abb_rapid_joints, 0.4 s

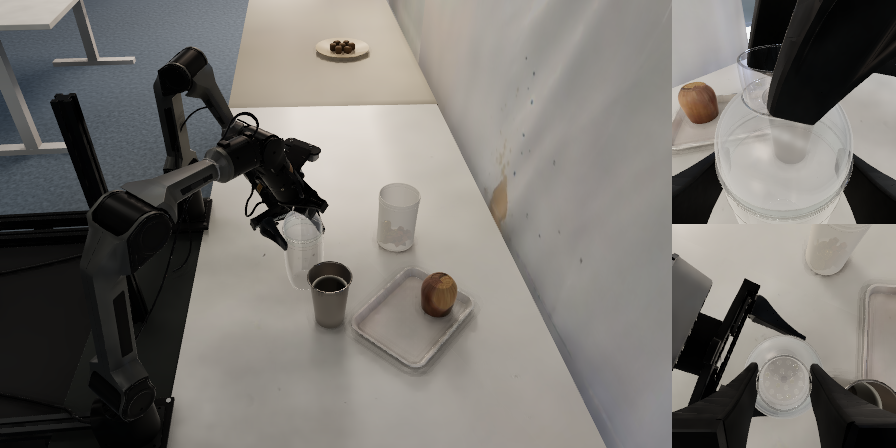R joints 45 102 -92 2 57 -2, 291 54 211, 29 36 -88, 77 -64 0, 39. L joints -18 94 -25 52 -57 -21, 288 57 136, 48 -82 -30, -86 -50 -1, 86. Camera 299 -783 851, 6 77 -63, 100 -7 1
T_ROB_R: MoveAbsJ [44.7,101.7,-92.4,2.1,56.6,-2.3], vmax, fine, tool0;
T_ROB_R: g_MoveTo 39.5;
T_ROB_L: MoveAbsJ [-18.4,94.4,-25.2,51.5,-57.3,-21.1], vmax, fine, tool0;
T_ROB_L: g_MoveTo 85.6;

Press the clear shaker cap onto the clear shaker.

T_ROB_R: MoveAbsJ [44.6,103.8,-92.1,2.3,58.9,-2.4], vmax, fine, tool0;
T_ROB_R: g_MoveTo 0.0;
T_ROB_L: MoveAbsJ [-18.1,94.6,-25.3,51.6,-57.4,-20.9], vmax, fine, tool0;
T_ROB_L: g_MoveTo 45.0;
